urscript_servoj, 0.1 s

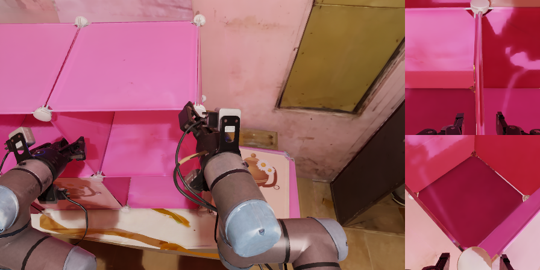R joints 98 -117 124 -171 -75 44, 438 16 726, 89 38 -26, -9 70 71, 59. L joints 77 -133 137 -147 -73 -11, 405 369 581, 82 10 -57, -12 99 0, 40. Camera 85 -34 1187, 53 6 -84, 11 -99 0
servoj([1.7155, -2.0433, 2.1658, -2.9848, -1.3161, 0.7693]) # right
rq_move(82) # right
servoj([1.3431, -2.3160, 2.3864, -2.5662, -1.2812, -0.1979]) # left
rq_move(139) # left

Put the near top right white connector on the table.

rq_move(93) # right
servoj([1.3449, -2.3155, 2.3866, -2.5661, -1.2817, -0.1968]) # left
rq_move(149) # left
